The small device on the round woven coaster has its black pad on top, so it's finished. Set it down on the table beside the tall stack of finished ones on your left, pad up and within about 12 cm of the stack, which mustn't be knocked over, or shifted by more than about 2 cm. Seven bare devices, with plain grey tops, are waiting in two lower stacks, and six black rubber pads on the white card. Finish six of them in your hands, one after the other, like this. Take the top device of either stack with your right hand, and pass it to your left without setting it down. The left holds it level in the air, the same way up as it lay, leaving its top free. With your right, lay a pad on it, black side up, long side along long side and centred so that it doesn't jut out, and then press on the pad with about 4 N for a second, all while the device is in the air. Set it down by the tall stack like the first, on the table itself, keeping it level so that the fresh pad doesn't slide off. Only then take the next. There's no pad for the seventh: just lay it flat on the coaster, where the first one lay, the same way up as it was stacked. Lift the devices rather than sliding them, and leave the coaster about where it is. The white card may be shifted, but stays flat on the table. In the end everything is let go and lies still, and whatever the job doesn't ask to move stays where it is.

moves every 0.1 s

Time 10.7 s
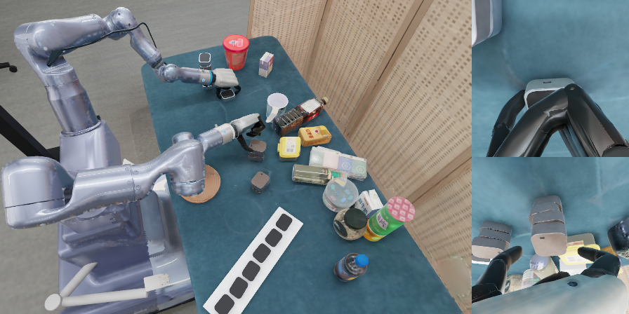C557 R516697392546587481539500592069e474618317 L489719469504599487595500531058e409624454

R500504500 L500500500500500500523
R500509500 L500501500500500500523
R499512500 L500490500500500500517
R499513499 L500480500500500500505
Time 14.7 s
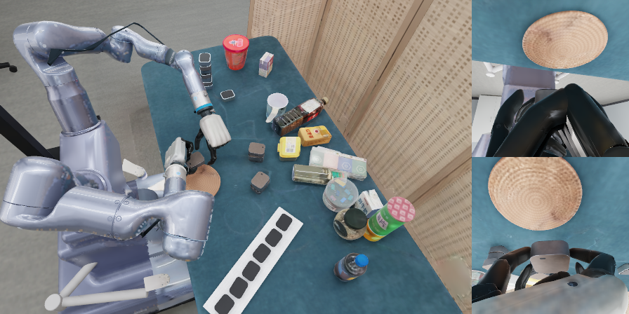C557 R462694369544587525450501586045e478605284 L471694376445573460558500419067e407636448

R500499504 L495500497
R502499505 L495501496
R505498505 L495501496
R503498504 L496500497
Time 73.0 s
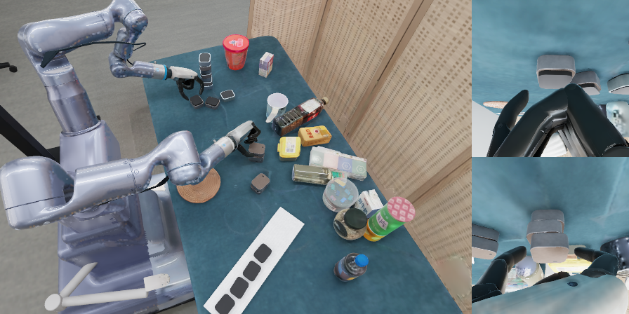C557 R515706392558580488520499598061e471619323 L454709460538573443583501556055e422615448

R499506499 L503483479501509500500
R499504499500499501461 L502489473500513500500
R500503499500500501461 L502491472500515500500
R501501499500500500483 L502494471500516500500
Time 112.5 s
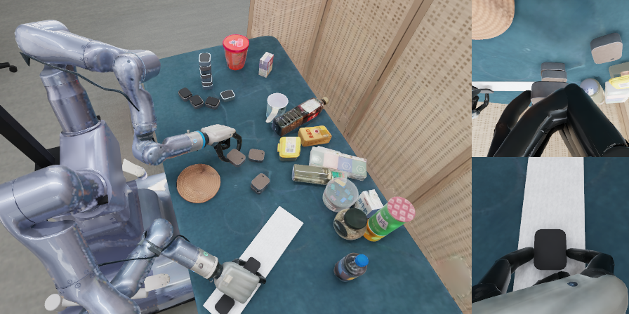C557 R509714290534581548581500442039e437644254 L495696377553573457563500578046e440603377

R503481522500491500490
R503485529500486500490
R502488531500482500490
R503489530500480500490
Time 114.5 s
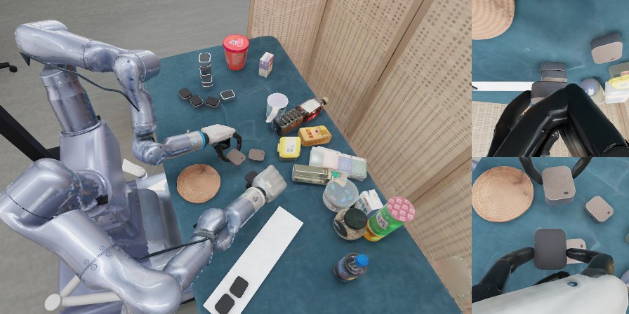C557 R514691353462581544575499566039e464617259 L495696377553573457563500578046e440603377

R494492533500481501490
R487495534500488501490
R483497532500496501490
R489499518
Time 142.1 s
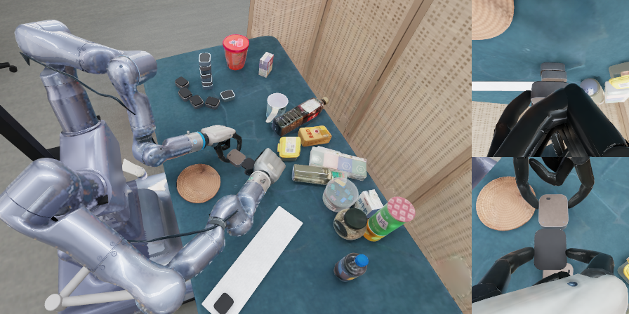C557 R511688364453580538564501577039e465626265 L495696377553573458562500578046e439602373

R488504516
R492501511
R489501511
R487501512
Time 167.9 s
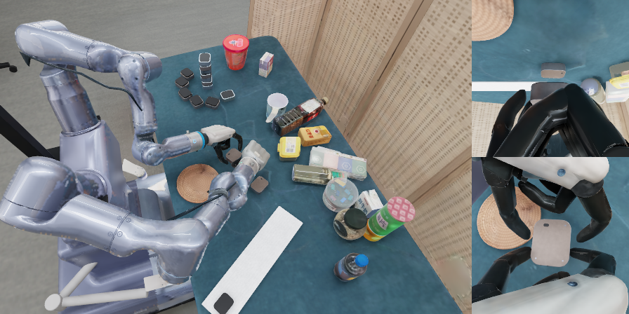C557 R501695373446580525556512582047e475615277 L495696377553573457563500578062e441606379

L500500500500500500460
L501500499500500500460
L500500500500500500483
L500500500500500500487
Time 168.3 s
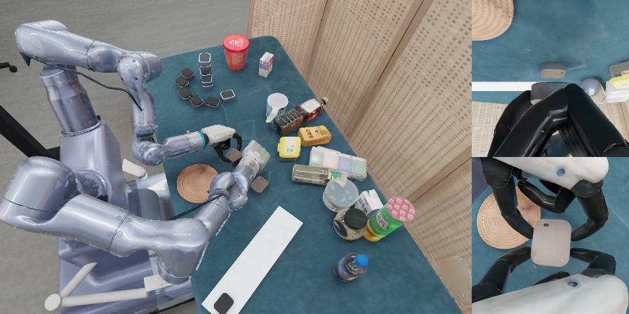C557 R501695373446580525556512582047e475615277 L495696377553573457563500578046e441606379

R499500500500500500520 L500500500500500500487
R500500499500500500520 L500500500500500500487
R508500493500500500513
R516499486
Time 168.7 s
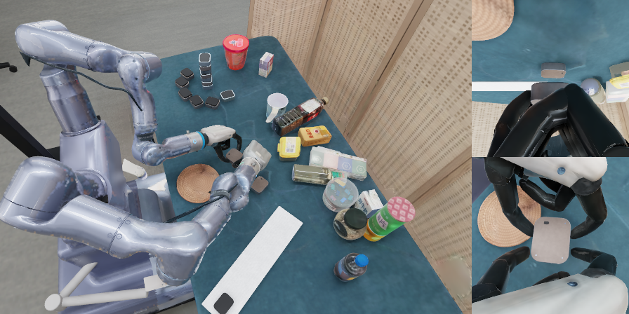C557 R503695371447581525556511582051e474616275 L495696377553573457563500578046e441606379

R517501476499506501500
R513502471500510501500
R508504466500512499500
R504505464500515498500
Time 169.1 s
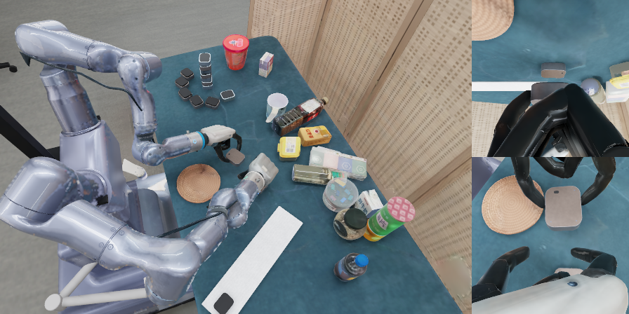C557 R507695360450580533567511574052e471614268 L495696377553573457563500578046e441606379

R498506464499516498500
R499506463499516498500
R498506464500516498500
R496506464500516498500
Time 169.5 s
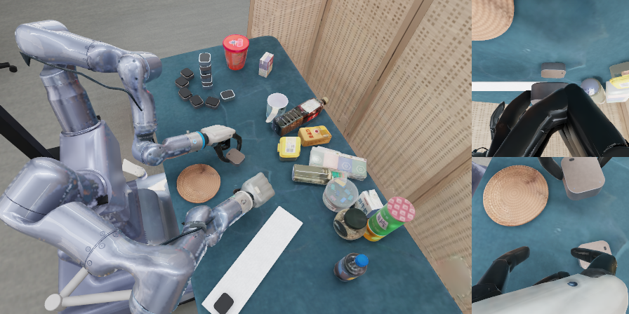C557 R505698347460581542581510558052e469607262 L495696377553573457563500578046e441606379

R494506464500516499500e491497486
R495506464500517499500
R496506464500516498500
R495506465500516499500
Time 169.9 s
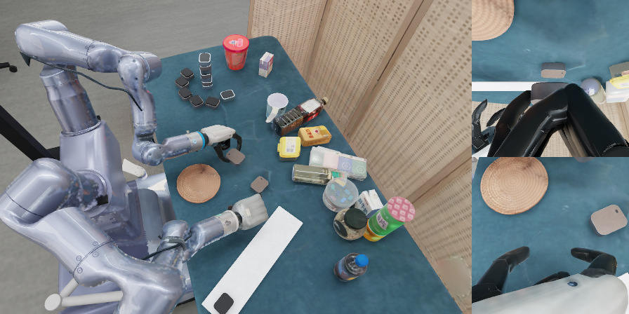C557 R503700333472582550592508538052e464608256 L495696377553573457563500578046e441606379

R493506466500516499500
R492506466500516499500
R492507465500516499500
R493507466500516499500
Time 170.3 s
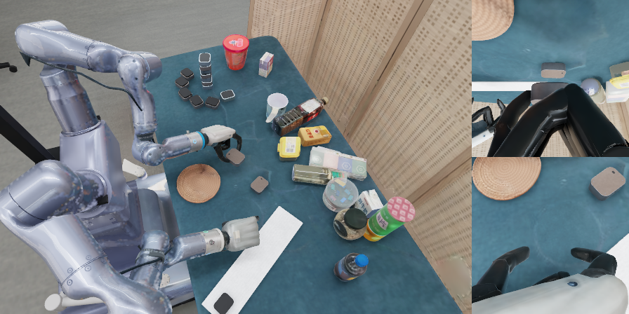C557 R500702319486582555598506516052e457613250 L495696377553573457563500578046e441606379

R492506467500516499500
R492506467500516499500
R492506466500515499500
R492506466500515499500
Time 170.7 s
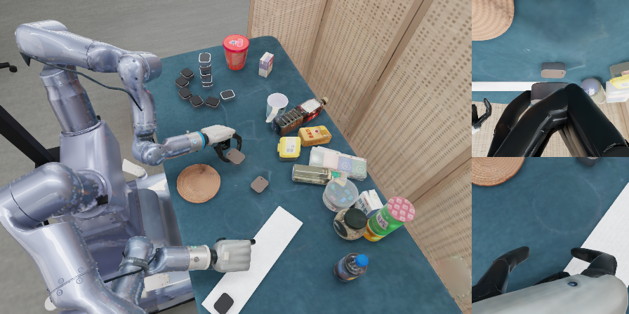C557 R497705305499582557600505494052e449619245 L495696377553573457563500578046e441606379

R492506467500516498500
R492506468500516498500
R492506467500515499500
R493506465500516499500
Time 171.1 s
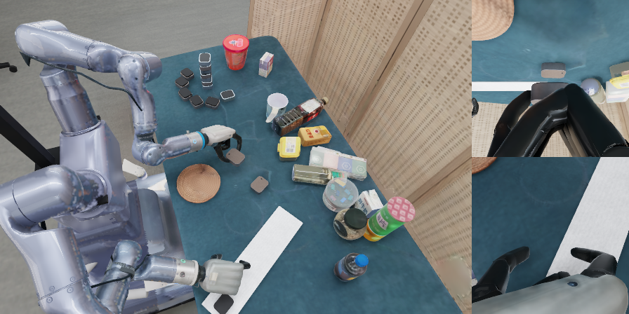C557 R494707292513582556596503473052e441624243 L495696377553573457563500578046e441606379

R492506465500516499500
R492506466500515499500
R493506466500515499500
R493506467500516498500
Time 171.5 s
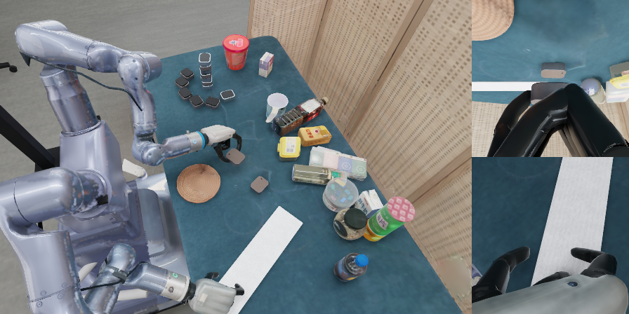C557 R491709279527581552588501452052e434627241 L495696377553573457563500578046e441606379

R495504480500510499500
R495504483500508500500
R497503481500509499500
R495505479499509499500
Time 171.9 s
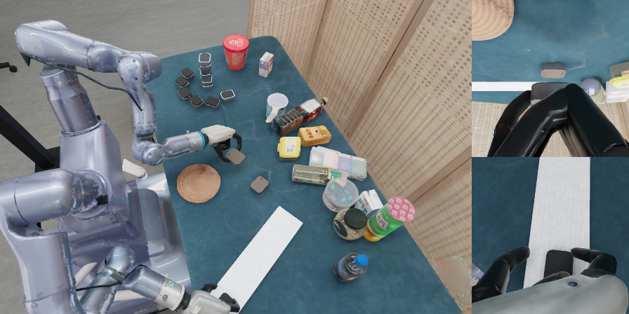C557 R489711271534581548581500442052e430630241 L495696377553573457563500578046e441606379

R497503488500505500500
R497504491500505500500
R498506491500505500500
R497507492500505500500
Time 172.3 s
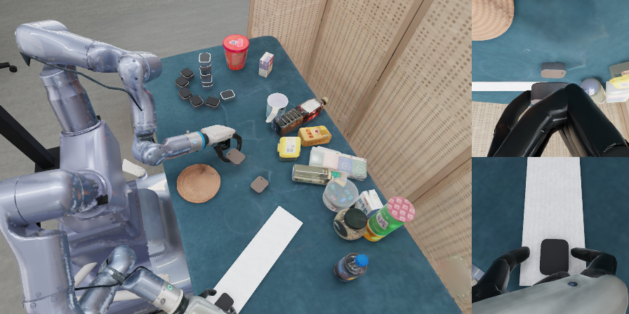C557 R489712267537581545577500436052e428632242 L495696377553573457563500578046e441605379

R498506493500504500500
R498504495500503500500
R499505496 Le499496497
R500506498 Le499496497
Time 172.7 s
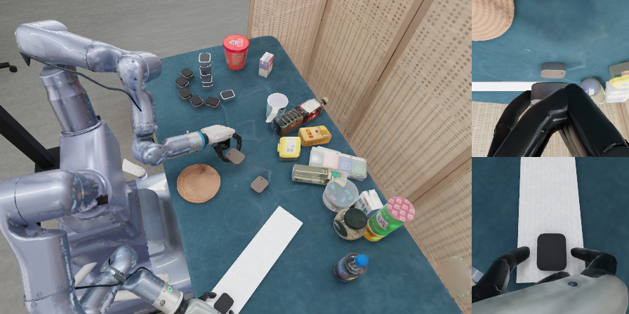C557 R488714266539581544575500434052e427633243 L495696377553573457563500578046e441605379

R499507499
R499505500
R500503501
hold
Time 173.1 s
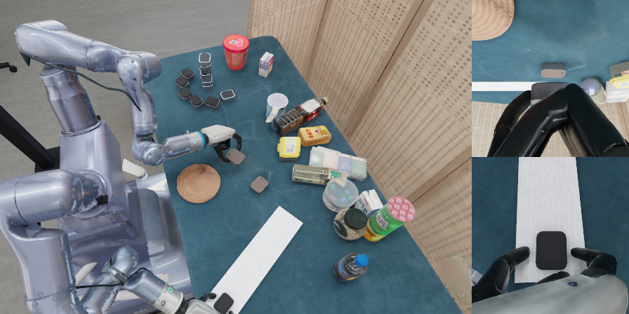C557 R488716266539581544575500434052e427634243 L495696377553573457563500578046e441605379

hold
hold
hold
R500503500
R500505500
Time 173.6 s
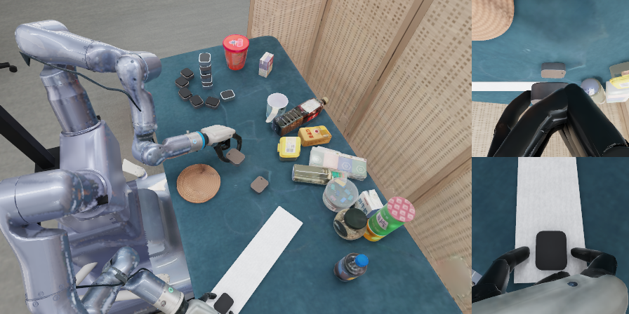C557 R488717265539581544575500433052e427635243 L495696377553573457563500578046e441605378

R500505500
R499504501
R499502501500500500470
R500501501500500500470
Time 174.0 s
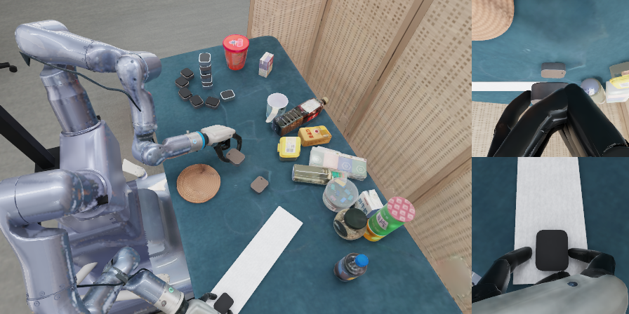C557 R488718266539581544575500434042e427635244 L495696377553573457563500578046e441605378

R500501499500500499486
R500501499500500499493
R500491502500500500493
R500481504500500501493
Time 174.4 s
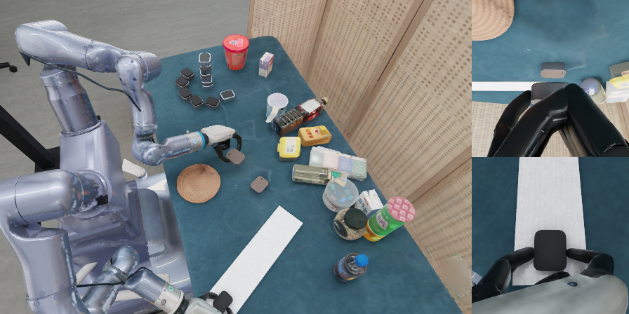C557 R488716267539581545575501434039e427635244 L495696377553573457563500578046e441605378

R505478513499498499490
R508482522499496498490
R509487531499490497490
R509489532498485496490
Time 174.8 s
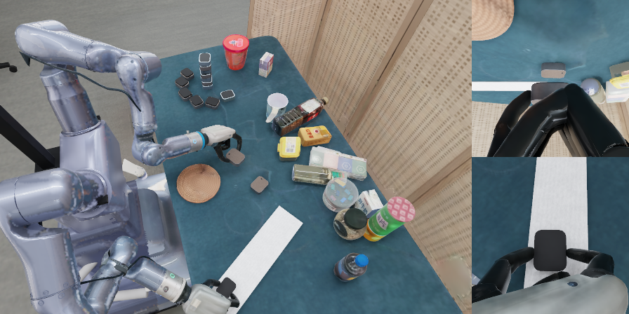C557 R491710276536581546581497442039e431634244 L495696377553573457563500578046e441605378

R509491533498483496490
R510490533498482496490
R510490533498482496490
R509491532498482496490
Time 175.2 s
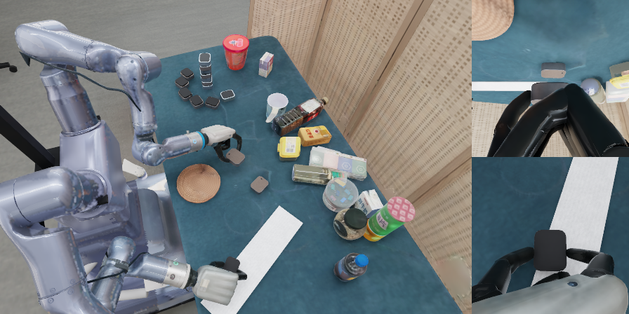C557 R494706290528581552593491464039e436632245 L495696377553573457563500578046e441605378

R509491532499482496490
R509491531499482496490
R509491532499482497490
R509492532499482498490
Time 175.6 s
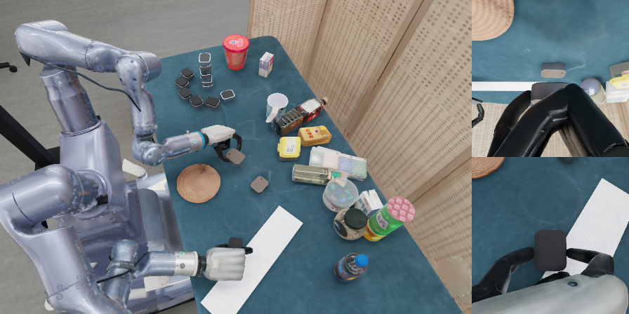C557 R498702303517580557599487489039e444628246 L495696377553573457563500578046e441605378

R510491532500482498490
R510491531500482499490
R509491532499482500490
R509491532499482500490
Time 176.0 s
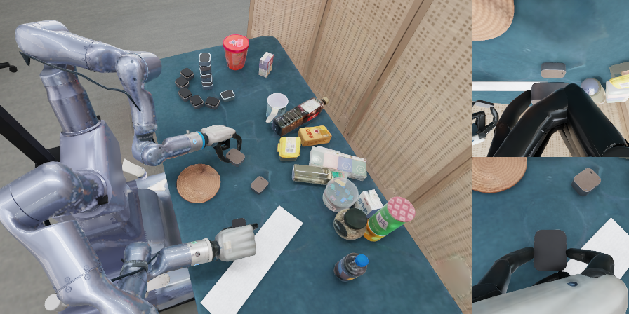C557 R501699317502580560598487514039e453620248 L495696377553573457563500578046e441605378

R510491532500482500490
R510491531499482501490
R510491531498482501490
R510491531498482502490
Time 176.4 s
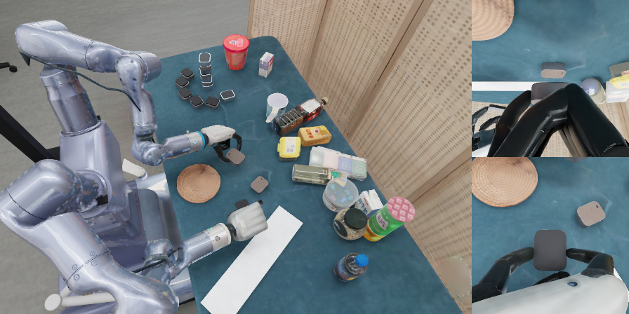C557 R505696330485580558592489538039e462612254 L495696377553573457563500578046e441605378

R510492531498482502490
R510491532498481502490
R509492532497481502490
R509492531496481502490
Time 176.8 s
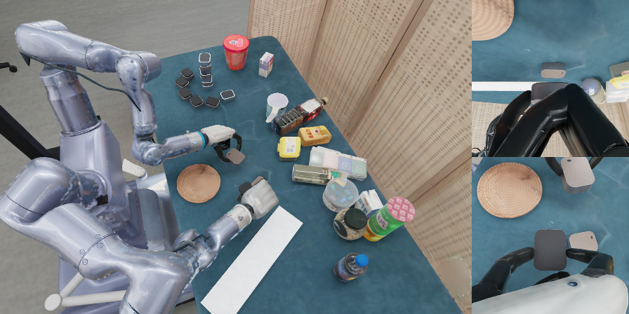C557 R509692344467579551580494560039e469604262 L495696377553573457563500578046e441605378

R508492531495482502490
R508493530495481501490
R505494532496486500490
R501498531496490497490
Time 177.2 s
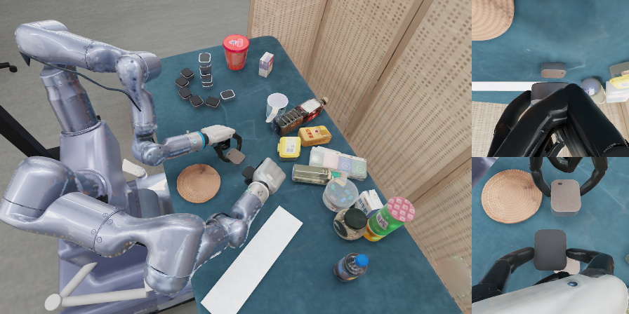C557 R511689357456581539566499575039e475600273 L495696377553573457563500578046e441605378

R492498533499497500490
R489498530
R489499519
R489501513
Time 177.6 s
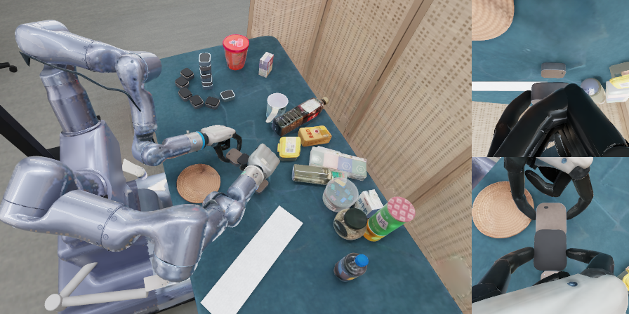C557 R508688366456582537564499577039e476602277 L495696377553573457563500578046e441605378

R487503511e502500508
R484502514
R492500508
R494501506
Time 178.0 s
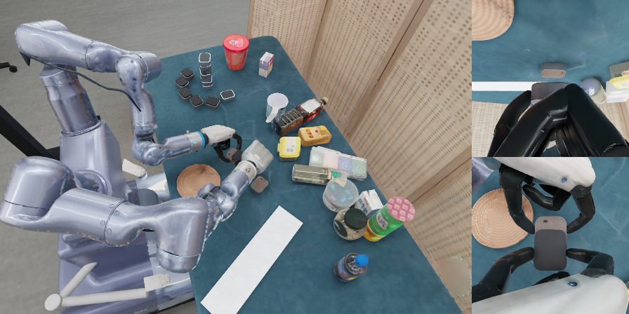C557 R504689370456581538565500576039e477602280 L495696377553573457563500578046e441605378

R494502506
R492502507
R493502506
R495502504
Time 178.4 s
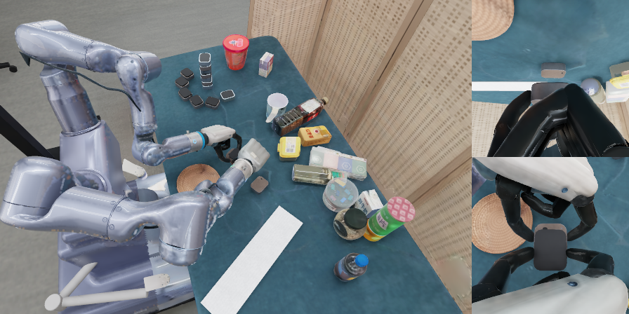C557 R501690373455581538565500576039e478602282 L495696377553573457563500578046e441605378

R496503503
R496504503
R496504503
R498502502
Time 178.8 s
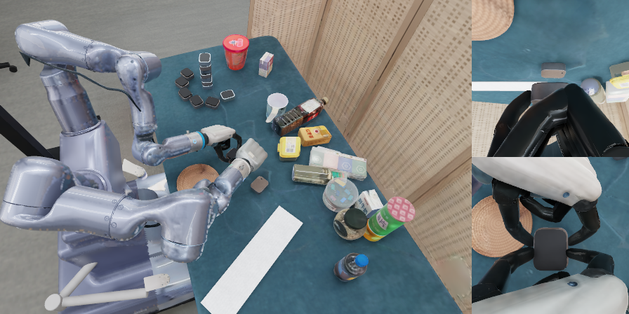C557 R500691374455581538565500576039e478603283 L495696377553573457563500578046e441605378

hold
hold
hold
R500500500500500500519
R500501500500500500519
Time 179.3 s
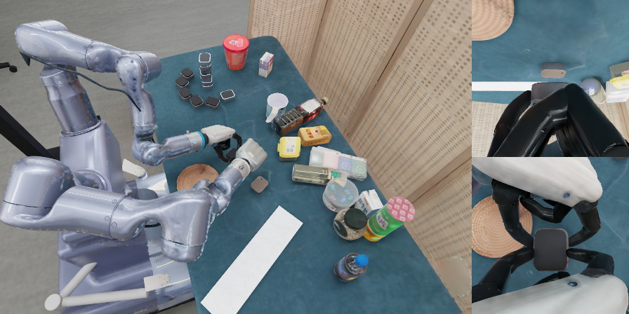C557 R500691374455581538565500576041e478603283 L495696377553573457563500578046e441605378

R500499500500500500511
R500496500
R499494501
R499493501
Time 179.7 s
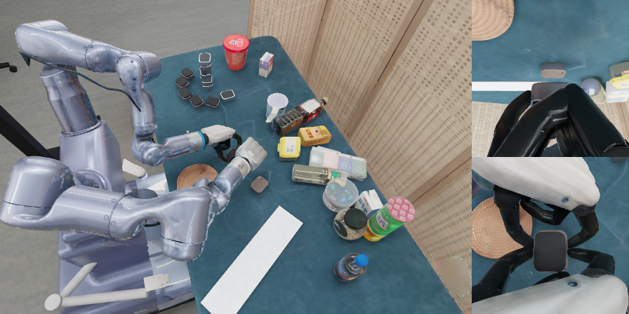C557 R499690374455581538565500576043e478602284 L495696377553573457563500578046e441605378

R498498502500500500466
R498502502500500500466
R497506501500500500485
R499506500
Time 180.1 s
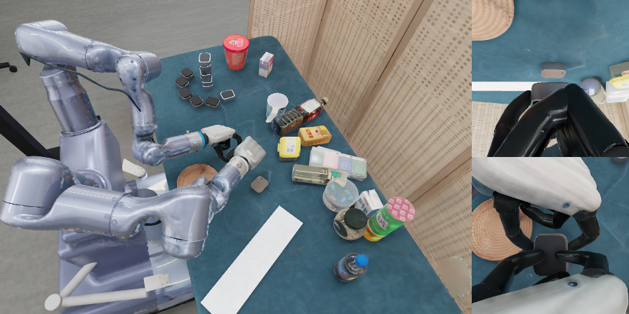C557 R498691375455581538564500577013e478602284 L495696377553573457563500578046e441605378

R501505499
R501505499
R500503499
hold
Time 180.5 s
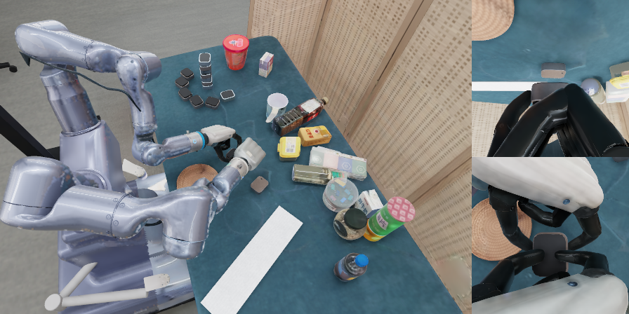C557 R498692375455581538564499576013e478603284 L495696377553573457563500578046e441605378

hold
hold
R500501499
R500502499
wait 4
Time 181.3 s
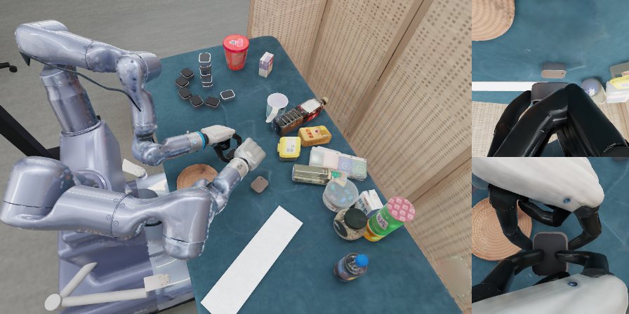C557 R498692375455581538565499576013e478603284 L495696377553573457563500578046e441605378

hold
hold
hold
hold
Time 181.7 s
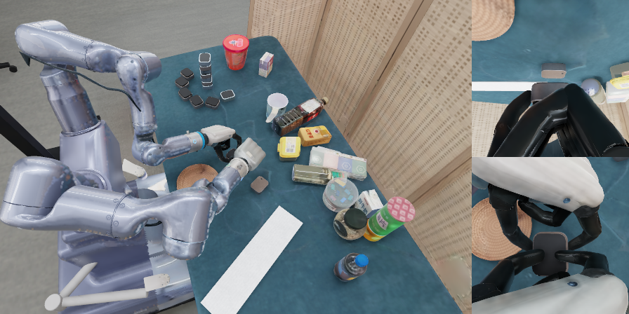C557 R498692375455581538565499576013e478603284 L495696377553573457563500578046e441605378

hold
hold
hold
hold
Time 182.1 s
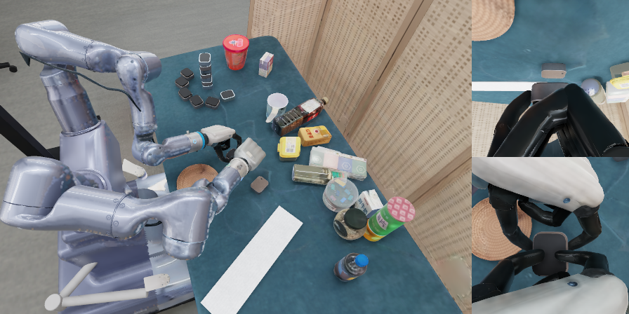C557 R498692375455581538565499576013e478603284 L495696377553573457563500578046e441605378

hold
hold
R500496500 L500501500
R500492500 L500503500
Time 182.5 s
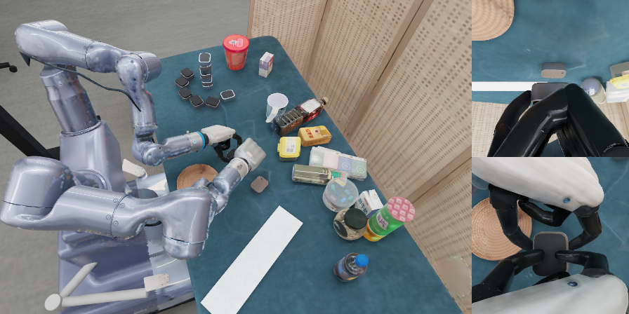C557 R499692375455581538565500576013e478603284 L496696377553573457563499577046e441605379

R501492499 L494503509
R503494499 L488504517
R503495499 L484504526
R504495498 L482504529
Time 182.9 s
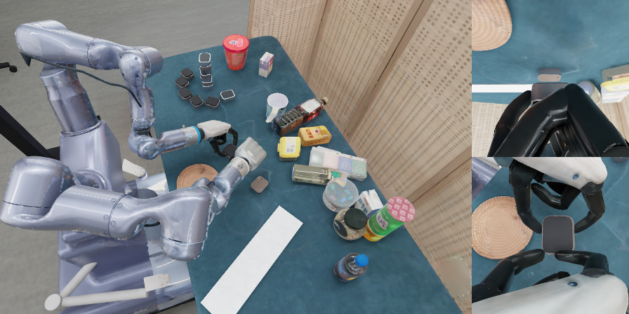C557 R499690374455581538564500576013e478601283 L491697384554572457563499577046e442604382

R506495497500500500540 L480504531
R507495496500500500540 L481504530
R508496495500500499540 L481504530e505504523
R508498495500500498532 L480504531e504506524
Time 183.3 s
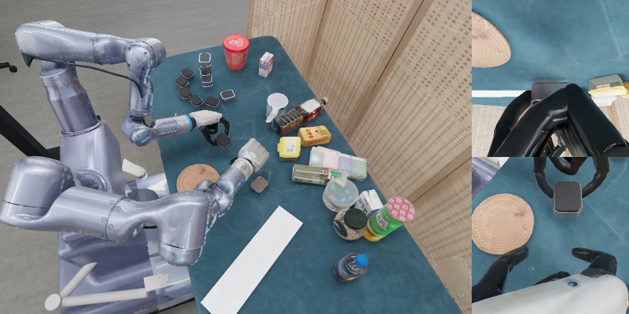C557 R501689372455581538565500576060e478601281 L483698396553573457563499577046e444604390

R508500495499500498521 L481503531500499501490
R508501495499500498509 L481504530
R508501496499500498505 L481504530
R508502496 L480504530500499501490
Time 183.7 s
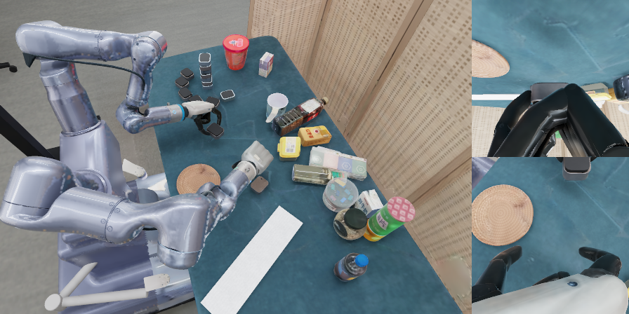C557 R504690370457583536565500576071e478601281 L476698408554573457563500578046e445606397

R506503497499501499500 L480504530
R506505497 L480504530e499510525
R505504498500500499500 L480504532e498511527
R506505497499500498500 L479504532
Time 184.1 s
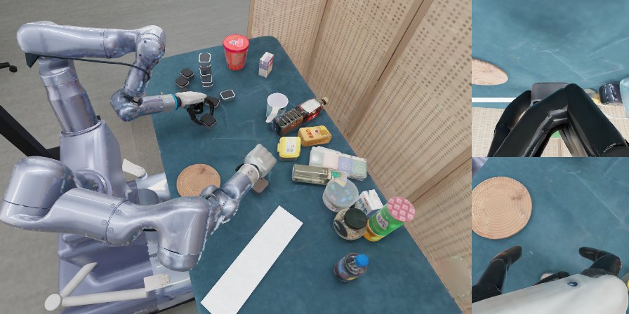C557 R507692368459584535565500576071e477603280 L469699421554572457562500578046e444610406

R505505497 L480504530500499501490
R505505498500500499500 L480504530
R505505497499500498500 L479504531
R504505498 L479504530501499501490
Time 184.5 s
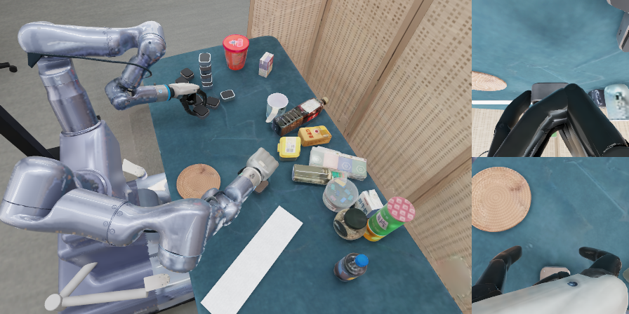C557 R509695366460585534566501575071e477605280 L462700433555572458562499579046e442614414

R505504498500501499500 L479504530e491510527
R506505498499500498500 L479504530e489509529
R506505497 L479504530
R505505498499500498500 L480504530500498501490
